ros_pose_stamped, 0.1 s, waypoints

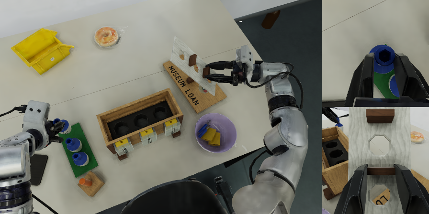R 360 -239 185, 49 85 -18, 87 -49 1, 32. L 387 222 104, 57 -30 -76, -48 -88 -1, 21. Camera 82 8 688, 40 -14 -91, -34 -94 0
right_pose: {position: {x: 0.3602, y: -0.2392, z: 0.1847}, orientation: {x: -0.662, y: -0.389, z: -0.555, w: 0.319}}
right_gripper: {position: 0.0316}
left_pose: {position: {x: 0.3873, y: 0.2225, z: 0.1041}, orientation: {x: 0.909, y: -0.234, z: 0.335, w: 0.081}}
left_gripper: {position: 0.0206}

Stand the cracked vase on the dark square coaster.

right_pose: {position: {x: 0.3596, y: -0.2395, z: 0.1843}, orientation: {x: -0.662, y: -0.386, z: -0.558, w: 0.318}}
right_gripper: {position: 0.0010}
left_pose: {position: {x: 0.3864, y: 0.2218, z: 0.1144}, orientation: {x: 0.910, y: -0.232, z: 0.333, w: 0.087}}
left_gripper: {position: 0.0148}
